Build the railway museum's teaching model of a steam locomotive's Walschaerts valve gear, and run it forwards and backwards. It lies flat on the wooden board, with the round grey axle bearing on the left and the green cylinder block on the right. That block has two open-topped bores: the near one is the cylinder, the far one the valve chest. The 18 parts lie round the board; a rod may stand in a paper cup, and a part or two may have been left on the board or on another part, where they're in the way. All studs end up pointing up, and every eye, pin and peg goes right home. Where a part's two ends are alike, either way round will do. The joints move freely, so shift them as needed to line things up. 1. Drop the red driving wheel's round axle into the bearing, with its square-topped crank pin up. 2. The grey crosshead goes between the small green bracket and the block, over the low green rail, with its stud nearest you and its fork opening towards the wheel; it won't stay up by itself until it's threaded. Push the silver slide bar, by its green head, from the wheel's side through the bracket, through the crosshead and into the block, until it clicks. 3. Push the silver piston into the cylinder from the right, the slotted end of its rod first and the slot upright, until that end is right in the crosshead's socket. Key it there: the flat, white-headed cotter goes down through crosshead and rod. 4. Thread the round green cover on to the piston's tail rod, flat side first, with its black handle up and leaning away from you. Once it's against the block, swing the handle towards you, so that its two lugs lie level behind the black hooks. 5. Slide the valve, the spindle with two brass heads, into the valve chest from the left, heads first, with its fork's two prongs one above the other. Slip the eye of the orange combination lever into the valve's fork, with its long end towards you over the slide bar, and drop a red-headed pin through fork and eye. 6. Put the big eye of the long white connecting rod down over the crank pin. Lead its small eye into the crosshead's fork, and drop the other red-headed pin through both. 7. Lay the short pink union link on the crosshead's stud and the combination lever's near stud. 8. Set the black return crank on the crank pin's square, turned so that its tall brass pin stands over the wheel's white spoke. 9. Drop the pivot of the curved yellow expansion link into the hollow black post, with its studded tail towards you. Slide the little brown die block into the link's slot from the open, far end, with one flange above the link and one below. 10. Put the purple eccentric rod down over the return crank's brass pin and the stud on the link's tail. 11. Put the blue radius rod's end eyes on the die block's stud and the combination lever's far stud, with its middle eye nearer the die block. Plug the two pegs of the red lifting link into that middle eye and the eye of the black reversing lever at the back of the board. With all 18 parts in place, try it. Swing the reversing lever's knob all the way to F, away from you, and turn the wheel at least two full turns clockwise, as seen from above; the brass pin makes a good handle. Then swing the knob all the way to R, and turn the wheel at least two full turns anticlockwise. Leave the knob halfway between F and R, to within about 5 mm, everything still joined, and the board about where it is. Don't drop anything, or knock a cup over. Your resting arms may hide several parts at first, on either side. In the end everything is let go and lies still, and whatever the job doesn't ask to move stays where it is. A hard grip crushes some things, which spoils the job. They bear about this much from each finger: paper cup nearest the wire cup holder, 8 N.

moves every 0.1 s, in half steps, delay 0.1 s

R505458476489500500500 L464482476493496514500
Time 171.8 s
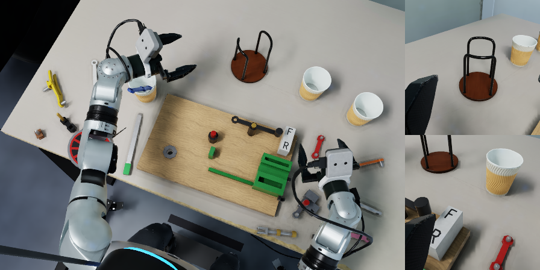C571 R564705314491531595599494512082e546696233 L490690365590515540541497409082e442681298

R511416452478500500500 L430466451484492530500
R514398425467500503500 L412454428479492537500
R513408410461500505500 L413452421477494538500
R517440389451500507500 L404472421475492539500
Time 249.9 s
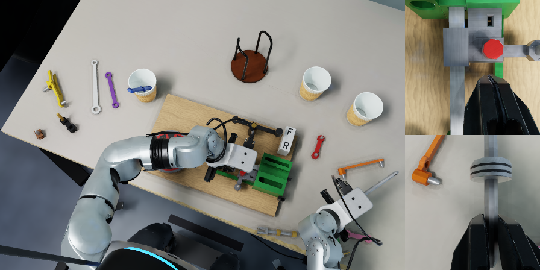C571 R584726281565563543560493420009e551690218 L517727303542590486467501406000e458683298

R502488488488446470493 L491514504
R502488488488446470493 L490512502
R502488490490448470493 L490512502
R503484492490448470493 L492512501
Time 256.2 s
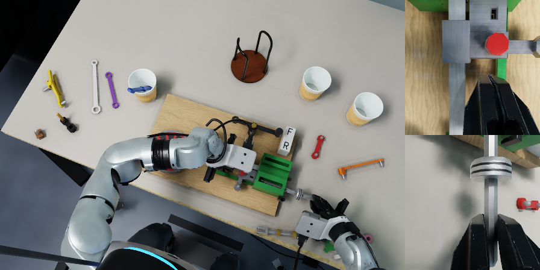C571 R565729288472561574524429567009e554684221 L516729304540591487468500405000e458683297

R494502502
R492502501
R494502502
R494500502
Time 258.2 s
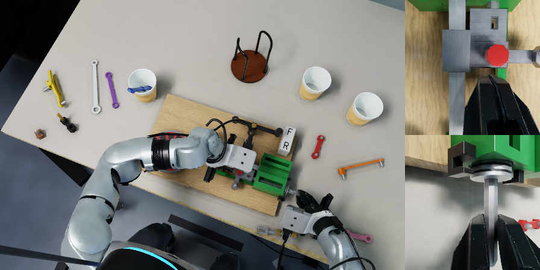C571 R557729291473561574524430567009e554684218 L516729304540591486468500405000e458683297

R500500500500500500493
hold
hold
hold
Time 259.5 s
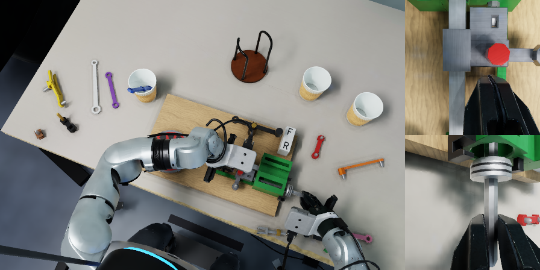C571 R559729290472561575524429566009e554684218 L516729304540591486468500405000e458683297

hold
hold
R496498502
R493498503497500499493
R493498503
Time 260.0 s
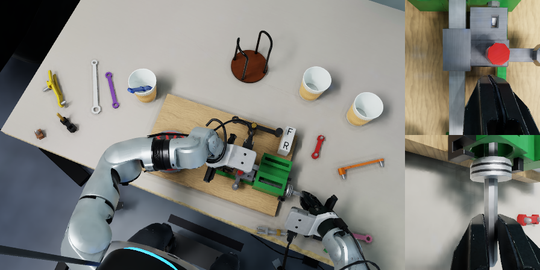C571 R559729290472561574523429567009e554684218 L516729304540591486468500405000e458683297

R496500502
hold
hold
hold
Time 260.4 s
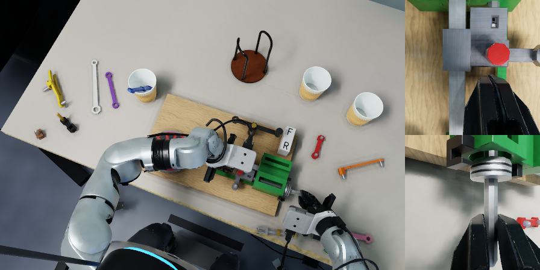C571 R558729291472561574523429567009e554684218 L516729304540591486468500405000e458683297

R497500499
R496500500
R494500500
R492500501
R488500503
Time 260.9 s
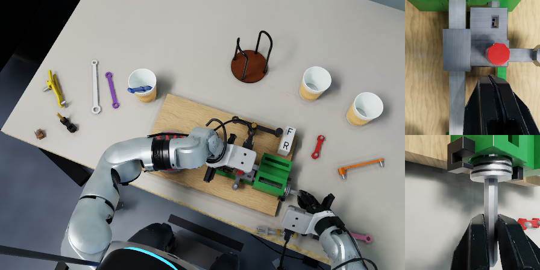C571 R557729291472561574524430567009e554684218 L516729304540591486468500405000e458683297

R486500504
R488500503
R487500505
R484500504
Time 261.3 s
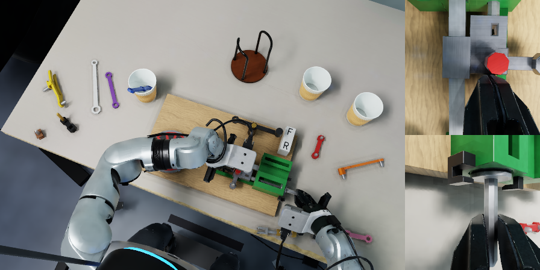C571 R556729291473562574524430567009e554684217 L516729304540591487468500405000e458683298

R488500503
R484500504
R479500507
R481500506
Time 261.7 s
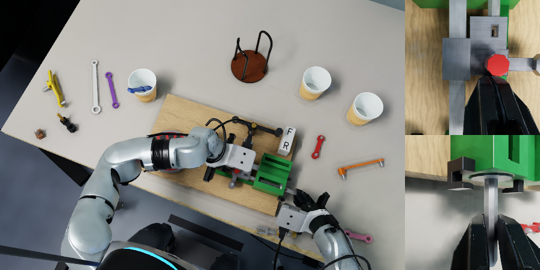C571 R555729291474562574524430567009e554684217 L515729304540591487468500405000e458683298

R500500500500500500492
R500500500
hold
hold
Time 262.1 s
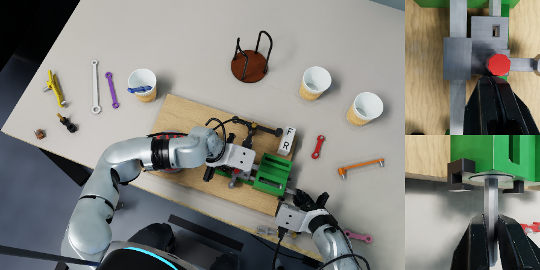C571 R555729291475563574524430567009e554684217 L515729304540591487468500405000e457683298

hold
R496500502500500500516 L493488503
R496500502500500500516 L483474507499500503500
R502488488500500500512 L470454512500496496530
R513480475 L458444520502488490530
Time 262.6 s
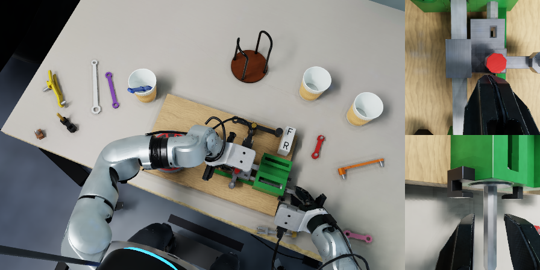C571 R555728290474563573524431568023e554681215 L513724306542590488468502405017e453683298

R521470457493498494506 L454448526507478475520
R525464451488494488506 L455458527512470467500
R535474438472488475500 L452458535518462456500
R541488431460482467500 L451450544524458449500
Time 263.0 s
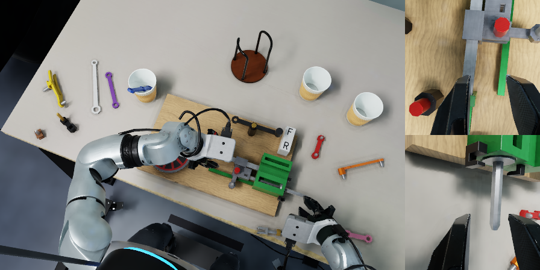C571 R560724280478574563513438577029e555673212 L505718310560580503487513402028e439687294

R549498425451480460500 L446448548525456446500
R553504419446478458500 L448444552527456445500
R557506413442478455500 L446442553530456446500
R560508410441478453500 L444442553530456446500
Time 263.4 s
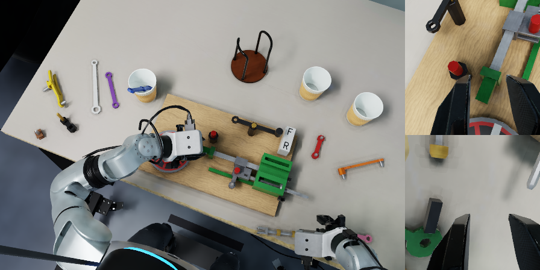C571 R567723269489592539491460591029e555665212 L497712316577558527516524404028e428695282

R564506409441478453500 L441444551530456446500e472544401
R561504407441478453500 L439444551531456448500e489542405
R545502436461486469500 L436448550529456451500
R525500466480494482500 L435454547528456454500
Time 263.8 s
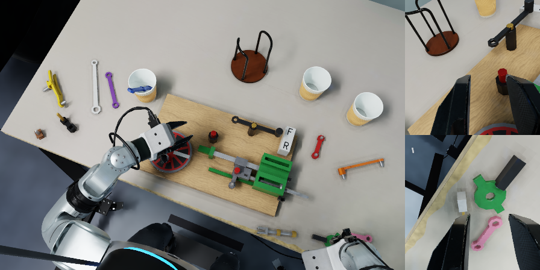C571 R576724255511599508472495596029e555662212 L487701326579519559554525420028e425703265

R512500488493500494500 L456474529518472471500
R510500492496502495500 L478490509509488490500
R508500494 L493504499
R510500494 L496512495496500506500
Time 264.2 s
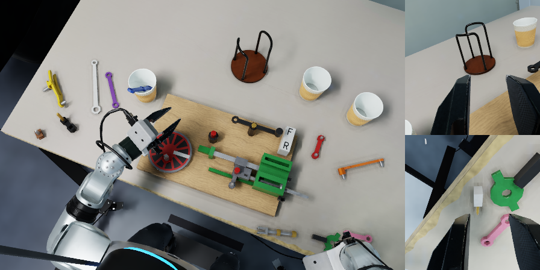C571 R576724255512599507471497596029e555661212 L483697329574506567564524427028e426705260

R508500494 L498514494496502506500
R507500495 L498514494496502506500
L500510494
L500508496
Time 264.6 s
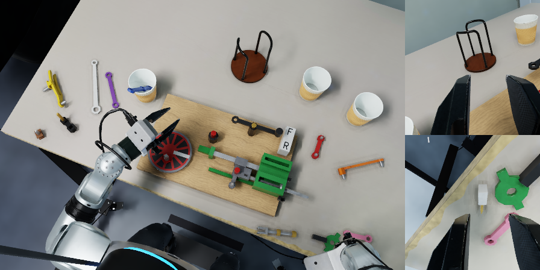C571 R577724254513599505471499596029e555661212 L482698329574508567563525427028e425705260

L501506497
L501504497
hold
hold
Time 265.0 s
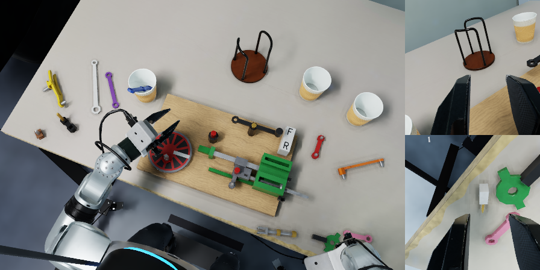C571 R577724254513599505471499596029e555662212 L482699329574509566563525426028e425705260

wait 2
R503518503500498500493
R506532504500498500493
R508536503
R507522501
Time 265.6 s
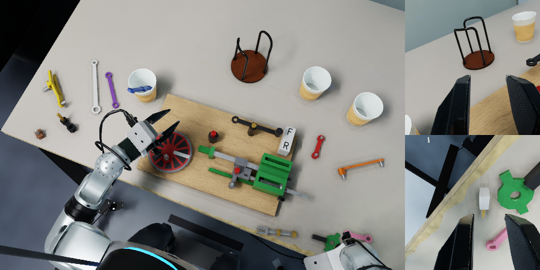C571 R578728254513599505472499596023e556665213 L482699329574509566563525426028e425705259

R505518502
R502518504
R500518506
R502516506
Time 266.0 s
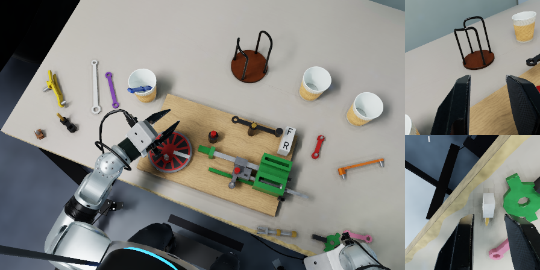C571 R579731254513599505472499596023e556668213 L482699329574509566563525426028e425705259

R500512504
R499512503
R500514504
R500514504
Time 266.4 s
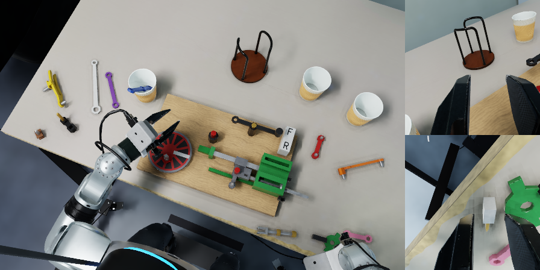C571 R579734254513599505472499596023e556670214 L482699329574509566563525426028e425705259

R500508504498498501494
R497502503500498500494
R497502503
R496500502
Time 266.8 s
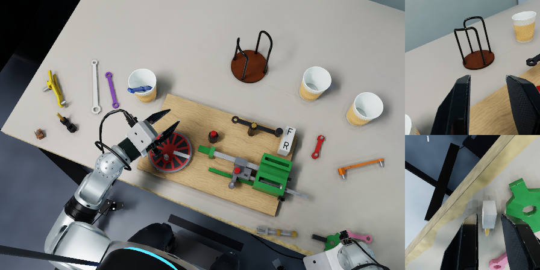C571 R580735254514599504472500596017e556671214 L482699329574509566563525426028e425705259

R495500504
R495500504
R499500503501500502483
R501500502501500502483
